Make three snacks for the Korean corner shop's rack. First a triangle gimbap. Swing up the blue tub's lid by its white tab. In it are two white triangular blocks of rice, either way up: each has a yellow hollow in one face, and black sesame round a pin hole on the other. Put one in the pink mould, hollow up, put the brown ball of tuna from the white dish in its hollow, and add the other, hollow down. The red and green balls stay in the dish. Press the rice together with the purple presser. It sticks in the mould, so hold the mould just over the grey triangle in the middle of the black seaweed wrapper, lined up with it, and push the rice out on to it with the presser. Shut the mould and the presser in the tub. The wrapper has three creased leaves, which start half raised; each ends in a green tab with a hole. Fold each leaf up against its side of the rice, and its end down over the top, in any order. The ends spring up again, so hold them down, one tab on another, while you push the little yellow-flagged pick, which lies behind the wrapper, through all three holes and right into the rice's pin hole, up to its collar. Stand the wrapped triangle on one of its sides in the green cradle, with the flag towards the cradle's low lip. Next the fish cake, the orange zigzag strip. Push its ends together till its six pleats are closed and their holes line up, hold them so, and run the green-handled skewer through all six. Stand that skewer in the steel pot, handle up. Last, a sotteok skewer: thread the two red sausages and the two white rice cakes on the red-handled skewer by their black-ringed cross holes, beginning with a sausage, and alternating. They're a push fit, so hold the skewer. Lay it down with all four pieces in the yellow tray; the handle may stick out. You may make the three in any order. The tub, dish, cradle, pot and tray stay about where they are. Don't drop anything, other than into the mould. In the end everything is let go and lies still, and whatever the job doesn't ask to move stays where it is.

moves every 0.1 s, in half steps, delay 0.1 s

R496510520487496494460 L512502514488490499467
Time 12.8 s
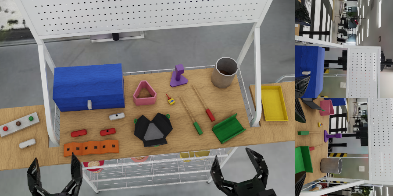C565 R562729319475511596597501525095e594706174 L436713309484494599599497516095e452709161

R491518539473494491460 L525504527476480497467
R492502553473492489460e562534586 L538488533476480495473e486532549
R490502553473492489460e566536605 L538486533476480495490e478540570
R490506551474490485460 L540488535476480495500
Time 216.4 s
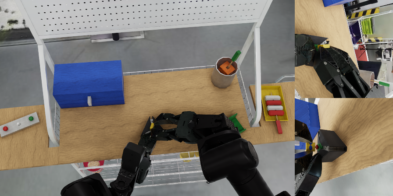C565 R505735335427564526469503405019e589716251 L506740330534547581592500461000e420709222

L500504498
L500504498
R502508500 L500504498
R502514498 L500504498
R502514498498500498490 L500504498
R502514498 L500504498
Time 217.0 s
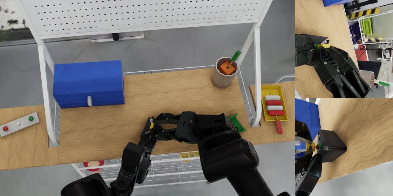C565 R505735335427563526469503405019e589716251 L506740330534547581592500461000e420709222

R502514498 L500504498
R504514497 L500504498
R504514497 L500504498
R504514497 L500504498
R504514497 L500504498
R504514497 L500504498
R504514497 L500504498
R502510498498500498514 L500504498
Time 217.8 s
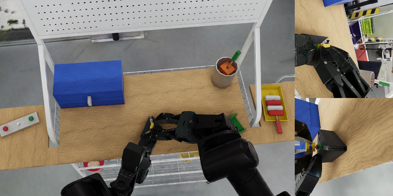C565 R505735335427563526469503405019e589716251 L506740330534547581592500461000e420709222

R502506500498500498506 L500504498
R502502500 L498498496
R500494502502500500500 L497492492
L483478472
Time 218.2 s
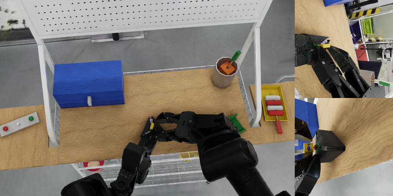C565 R505736335428564526469503405025e589716251 L506740329535548581592499461000e419708222

L469460458
L470454464
R513484495 L458460477506500499500
R525470491 L441466485
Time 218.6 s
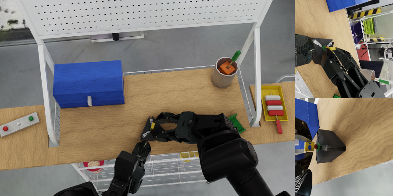C565 R505735334427564526469503405025e589715251 L500736321535549580592500461000e412703217

R533464492 L431468488
R520484500500488498540 L433466490
R509504507500478496540 L436468492
R509514511499480494540 L444470493
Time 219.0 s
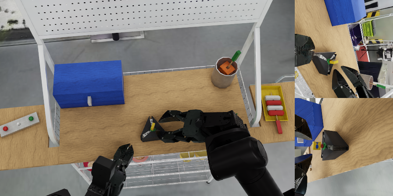C565 R509731333426564522475503403042e593714253 L487732318535548581592500461000e402692210

R505512507499486494534 L458476495
R503518510499480494523 L480482500e490482487
R501526510497474494513 L496488502e501502492
R504528515497478494505 L503488504
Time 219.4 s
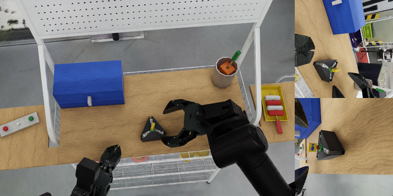C565 R509734335426567510490503401083e595710258 L480730316534548581592500461000e397684206

R503518508498488496500 L503488504
R503514506498490496500 L501486506
R502514504498486496500 L501486506
R503514508498486496500 L502490504
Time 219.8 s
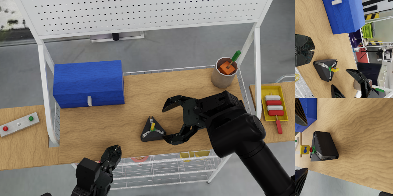C565 R509738336428569500502503400086e595706264 L480729316534548581592500461000e397685206

R503516506498488496500 L500492502
R501516506498488496500 L500494502
R502514504498488496500
R500506504498494498500
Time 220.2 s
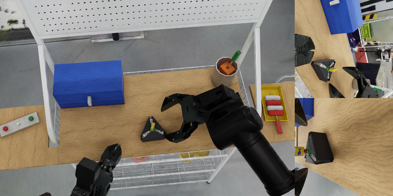C565 R510741338430571494511502401086e594704267 L480728317535547581592500461000e397684206

hold
hold
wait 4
R486512496
R476522495
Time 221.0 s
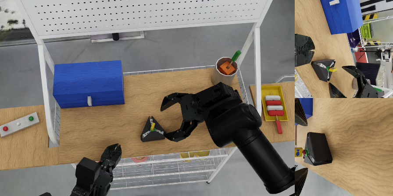C565 R509741338430571493511501401086e594703268 L480728317535547581592500461000e397684206

R474526495500498502500
R482524498
R486518498
R488514497
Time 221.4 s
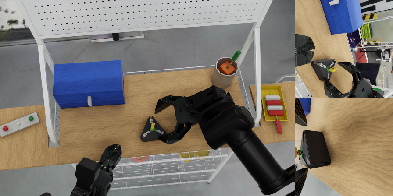C565 R505745337429570492512501401086e591704268 L480728317535547581592500461000e397684206

R490514499
R490514499
R490514499
R492512499
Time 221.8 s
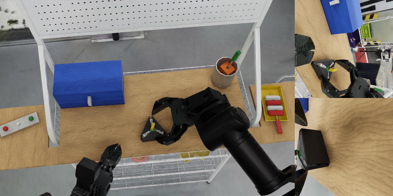C565 R502747337429570492512501401086e589704268 L480728317535547581592500461000e397684206

R496508500500500500492
R498504500500500500492
R500504500500500500489
R500502500500500500492
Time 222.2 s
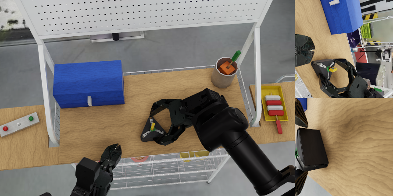C565 R501748337429570492512501401079e588705268 L480728317535547581592500461000e397684206

R500502500500500500492
R500500500502500500494
R500502500500500500492
R502502500500500500492
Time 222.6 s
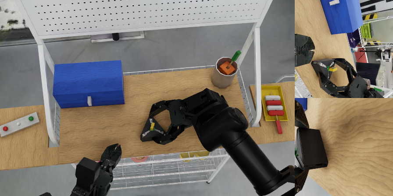C565 R501748337429570492512501401074e588705268 L480728317535547581592500461000e397684206

R502502500500500498492
hold
hold
hold
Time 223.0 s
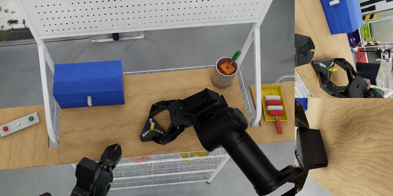C565 R501748337429570492513501401073e589704268 L480728317535547581592500461000e397684206

hold
R515466506507498495490
R529432510515498492490
R542428521527494489490
R550450522532492486490
R558468521532492482490
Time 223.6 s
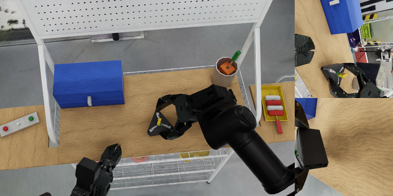C565 R509739340436577500515513402073e595702268 L480728317535547581592500461000e397684206

R552468520534490482490
R552468520534490482490
R552466520534492482490
R552468520534492482490e561466497
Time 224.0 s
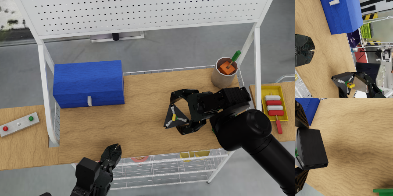C565 R522735344447583516524533408073e605699267 L480728317535547581592500461000e397684206

R550470518532490482490e563462495
R554468521532490482490
R550468520534490482490
R550472516532490482490
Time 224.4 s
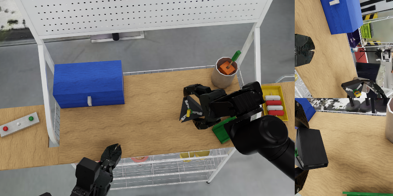C565 R534729349458584534534549420073e617693265 L480728317535547581592500461000e397684206

R549476512530490481490
R547478510529488479490
R542484505527484477490
R536486502525482477490
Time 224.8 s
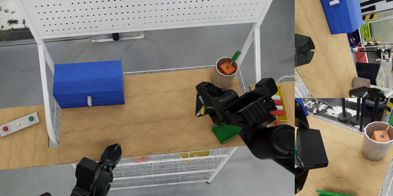C565 R545725353468581549548559435073e626688261 L480728317535547581592500461000e397684206

R534490500523482477490
R531494498521480474490
R527496493519478474490
R521496492517478474490
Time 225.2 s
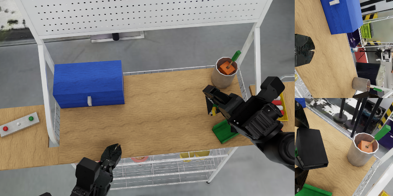C565 R553724353476577559567557453073e632682258 L480728317535547581592500461000e397684206

R521496492515478474490
R517500490515478474490
R517500490515478472490
R512502485513476471490
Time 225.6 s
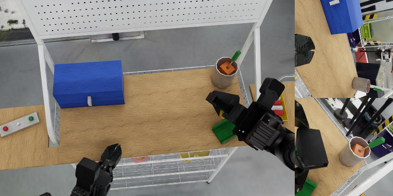C565 R558725351482575564584546470073e637677255 L480728317535547581592500461000e397684206

R512500487511476473490
R510502487511478473490
R508502487512478471490
R506506483510476471490
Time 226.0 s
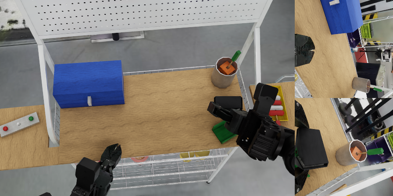C565 R561727349487572568595528488073e639674254 L480728317535547581592500461000e397684206

R508506485510476471490
R506506485510476471490
R504506484509476473490
R506506485509478473490
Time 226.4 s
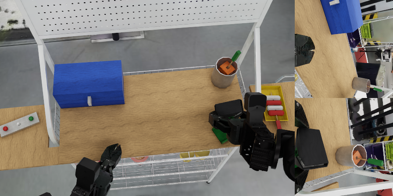C565 R564729345491570571600506506073e640672254 L480728317535547581592500461000e397684206

R508506483510478471490
R506506483508476471490
R506506483508478471490
R506506485510478471490e500504496
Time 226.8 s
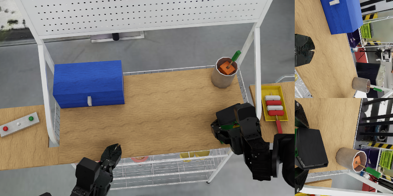C565 R566732342494567574596484522073e641671253 L480728317535547581592500461000e397684206

R506508483510476471490
R504510480510476471490
R507510479508478471490
R500514486504484480490
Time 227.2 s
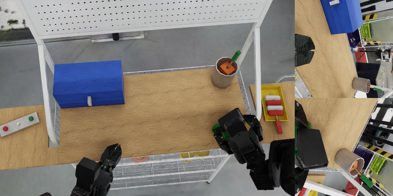C565 R568734339497563578585461535073e641671252 L480728317535547581592500461000e397684206

R498512498503490490490
R496514500503494494490
R496514498501496494490
R496516498501496494490
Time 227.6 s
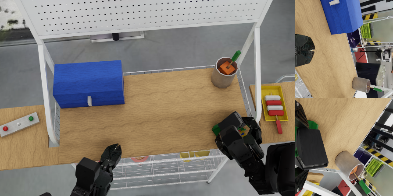C565 R568737338496561579579453540073e641672252 L480728317535547581592500461000e397684206

R498512502503496494490
R498514500500496496490
R496506500
hold
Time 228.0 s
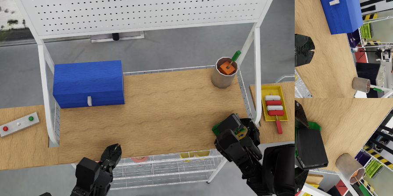C565 R569740338497560580576450541073e640673253 L480728317535547581592500461000e397684206

R496498500
R496498500
R496498500
R496498500
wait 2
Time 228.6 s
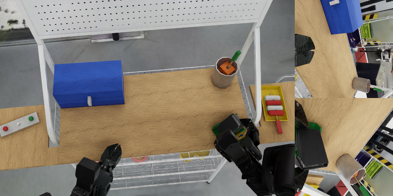C565 R568740338497560580576450541073e640673253 L480728317535547581592500461000e397684206

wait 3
R500512502498498500490
R500522504
R502530502498498500490
R500528500
R502522500496498500490
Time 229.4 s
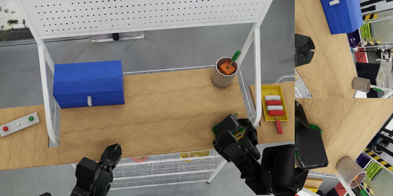C565 R568743339495561579575450543073e640674253 L480728317535547581592500461000e397684206

R500518500
R502516502
R500516502
R502514500
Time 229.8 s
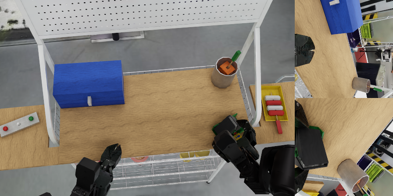C565 R567746339494562579575451544073e639675253 L480728317535547581592500461000e397684206

R504508500
R504504500
R506502501500500500514
R508500503500500498511
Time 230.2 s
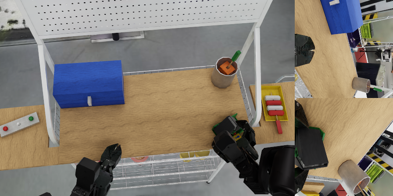C565 R567747339494562578575451544074e639676253 L480728317535547581592500461000e397684206

R508502501500500498508
R504502500
R504502500
R504504498
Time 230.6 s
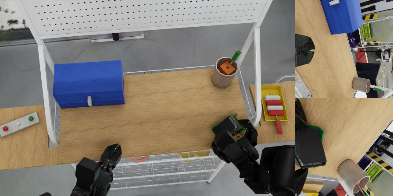C565 R568747339494561579575450544083e639675253 L480728317535547581592500461000e397684206

R504504498
R504504498
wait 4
R502482482
R502464464
R499432458
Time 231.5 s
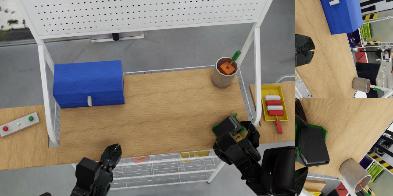C565 R569745337495562578575450544083e640673252 L480728317535547581592500461000e397684206

R497412457
R496392465
R496386465
R496426483
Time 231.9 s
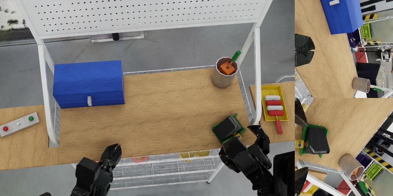C565 R570729327495563577575451545083e645665249 L480728317535547581592500461000e397684206

R496470500
hold
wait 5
L500500500500500500540
L500500500500500500540
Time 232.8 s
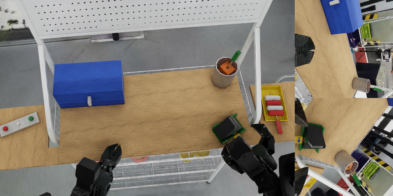C565 R569722326495562578575450544083e646662248 L480728317535547581592500461003e397684206

L500500500500500500538
L500500500500500500519
L500500500500500500508
hold
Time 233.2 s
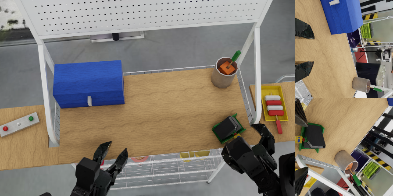C565 R569722326495562579575450544083e646662248 L480728317535547581592500461043e397684206

hold
hold
hold
hold
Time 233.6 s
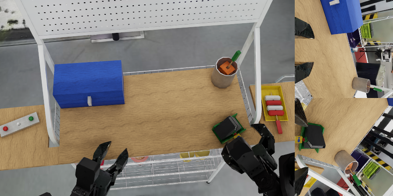C565 R569722326495562579575450544083e646662248 L480728317535547581592500461045e397684206

hold
hold
hold
hold
